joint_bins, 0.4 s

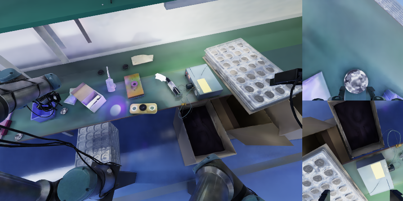R joints 44 -126 111 -95 -69 -41, 376 -370 404, 47 3 -88, 2 100 5, 88. L joints 125 -73 110 -128 -90 -27, 363 720 67, 0 0 -100, -88 47 0, 34. Camera 77 -6 749, 49 14 -86, 14 -99 -8

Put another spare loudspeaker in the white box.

128 128 128 128 128 128 255 128 136 132 115 128 128 98
